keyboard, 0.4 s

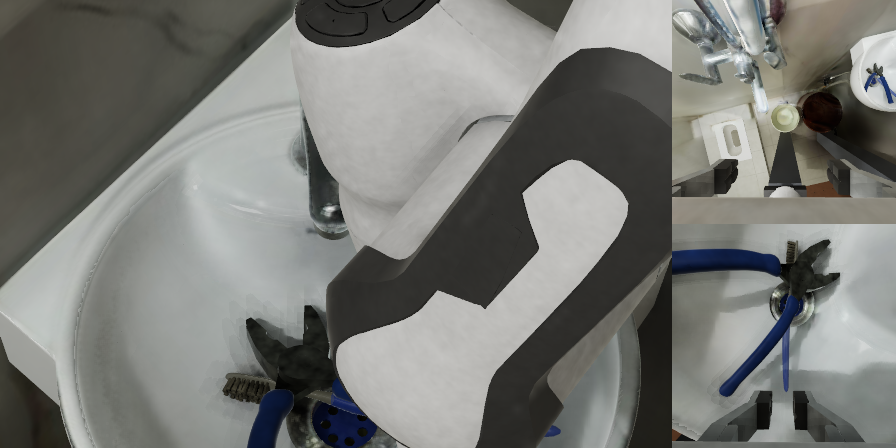R 91 771 393, 25 96 -12, 20 7 98, 17. L -216 456 -27, -1 100 -2, 79 2 61, 78. Camera 771, 1 85 53, 100 -1 0

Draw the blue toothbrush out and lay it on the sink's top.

-
